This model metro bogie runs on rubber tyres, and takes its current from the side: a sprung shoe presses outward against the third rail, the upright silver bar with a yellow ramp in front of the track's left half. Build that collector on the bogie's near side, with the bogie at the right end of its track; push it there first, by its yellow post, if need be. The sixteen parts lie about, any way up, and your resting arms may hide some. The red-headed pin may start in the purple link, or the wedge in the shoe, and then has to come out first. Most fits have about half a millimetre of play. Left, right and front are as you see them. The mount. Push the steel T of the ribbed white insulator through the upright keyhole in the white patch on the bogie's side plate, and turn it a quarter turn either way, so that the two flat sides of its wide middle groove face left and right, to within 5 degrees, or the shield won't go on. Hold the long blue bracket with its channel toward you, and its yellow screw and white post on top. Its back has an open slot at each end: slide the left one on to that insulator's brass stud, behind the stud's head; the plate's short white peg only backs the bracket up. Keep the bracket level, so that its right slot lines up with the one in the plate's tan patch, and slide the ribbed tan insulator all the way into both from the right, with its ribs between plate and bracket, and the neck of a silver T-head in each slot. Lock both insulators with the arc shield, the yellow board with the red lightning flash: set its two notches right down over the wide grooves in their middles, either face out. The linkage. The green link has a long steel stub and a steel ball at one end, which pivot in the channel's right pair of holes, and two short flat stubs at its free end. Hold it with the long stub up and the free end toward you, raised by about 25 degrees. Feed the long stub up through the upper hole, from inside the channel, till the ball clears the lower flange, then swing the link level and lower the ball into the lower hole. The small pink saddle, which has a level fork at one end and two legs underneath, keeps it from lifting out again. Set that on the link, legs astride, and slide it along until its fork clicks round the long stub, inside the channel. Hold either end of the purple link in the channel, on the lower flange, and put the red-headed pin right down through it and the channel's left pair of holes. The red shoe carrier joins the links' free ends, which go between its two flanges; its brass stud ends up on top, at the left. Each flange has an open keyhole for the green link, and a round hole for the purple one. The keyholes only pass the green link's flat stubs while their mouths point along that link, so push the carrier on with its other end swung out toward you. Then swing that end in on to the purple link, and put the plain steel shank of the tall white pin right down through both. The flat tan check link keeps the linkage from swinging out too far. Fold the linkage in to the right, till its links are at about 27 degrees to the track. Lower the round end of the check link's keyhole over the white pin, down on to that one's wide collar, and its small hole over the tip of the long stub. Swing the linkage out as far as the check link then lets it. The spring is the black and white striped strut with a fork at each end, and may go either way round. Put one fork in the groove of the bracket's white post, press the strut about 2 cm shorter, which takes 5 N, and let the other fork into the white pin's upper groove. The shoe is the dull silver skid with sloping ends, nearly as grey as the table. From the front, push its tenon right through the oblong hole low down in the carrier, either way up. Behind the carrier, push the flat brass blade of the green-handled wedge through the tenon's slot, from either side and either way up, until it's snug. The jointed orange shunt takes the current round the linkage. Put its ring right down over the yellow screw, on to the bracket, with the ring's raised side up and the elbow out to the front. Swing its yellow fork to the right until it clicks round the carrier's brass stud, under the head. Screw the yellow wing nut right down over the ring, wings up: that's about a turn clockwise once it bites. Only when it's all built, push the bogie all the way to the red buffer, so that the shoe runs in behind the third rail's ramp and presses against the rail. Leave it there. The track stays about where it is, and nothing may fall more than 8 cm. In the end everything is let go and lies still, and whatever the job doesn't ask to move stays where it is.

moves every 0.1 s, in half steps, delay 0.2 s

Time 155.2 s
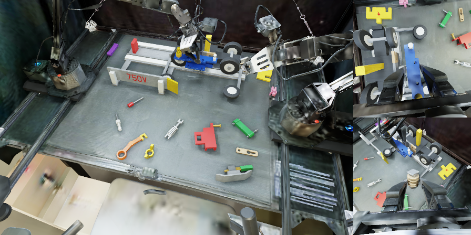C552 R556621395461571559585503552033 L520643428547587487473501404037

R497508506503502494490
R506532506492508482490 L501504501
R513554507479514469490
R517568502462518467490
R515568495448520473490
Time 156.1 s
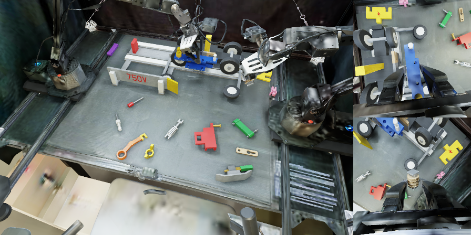C552 R559637393483595526592506539033 L520643428547587487473500404037

R447506535450532532490
R443496551456534541490
R445482581469540547490
R450476599476542552490
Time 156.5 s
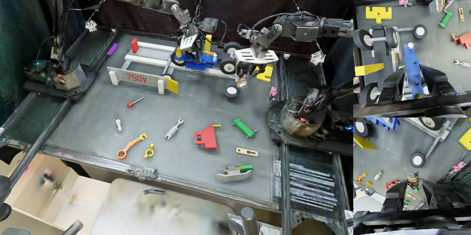C552 R553639397470595504594529520033 L520643428547587487473500404037

R465468621487544551490
R478460639493546551490
R498484630498544542490
R511508613499540535490
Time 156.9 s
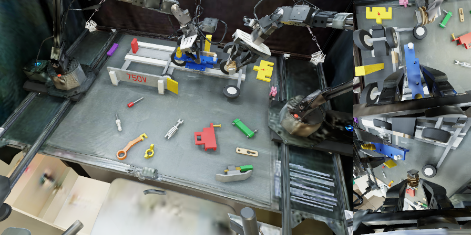C552 R547633416443582506582557495033 L520643428547587487473500404037

R509548566498524520490
R502578521495512509490
R496576499493504502490
R496560496493502499490
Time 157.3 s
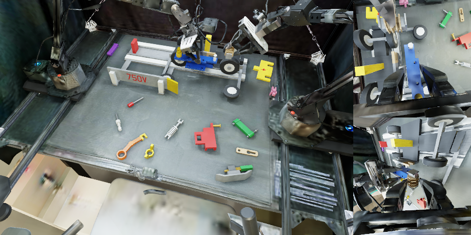C552 R548638430433572518571569485033 L520643428547587487473500404037

R494550497494502500490
R494546497
R487534505
R480524512497500500490
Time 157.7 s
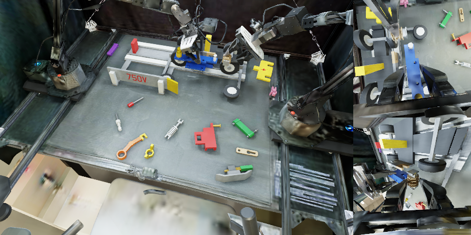C552 R547644431433572518570570484033 L520643428547587487473500404037

R485512507
R490500502501500501490
R496500502
hold
